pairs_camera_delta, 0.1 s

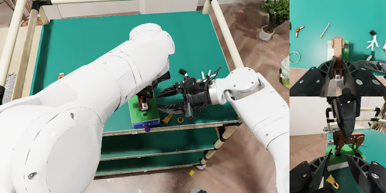R 50 17 749, -91 18 38, 4 -86 51, 48. L -7 -20 731, -6 30 95, 98 -15 11, 20. Camera 746, 1 -51 -86

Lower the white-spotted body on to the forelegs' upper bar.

R: position x=+0 y=+0 z=+0 rotation rx=+0.0 ry=+0.0 rz=+0.0 grip=+1 | L: position x=+0 y=+0 z=+0 grip=+14
